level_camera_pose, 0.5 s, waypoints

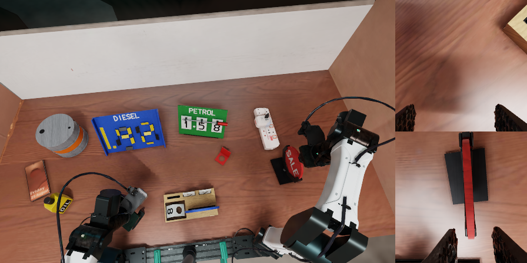R 350 684 233, -2 99 16, 99 0 15, 30. L -244 802 103, 20 88 44, 80 11 -58, 60. Camera 878, -2 89 45, 100 2 0
R587671308498599516599500515030 L439701276520588544580511442060

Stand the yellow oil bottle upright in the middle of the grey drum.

L420700277492583555599514493073
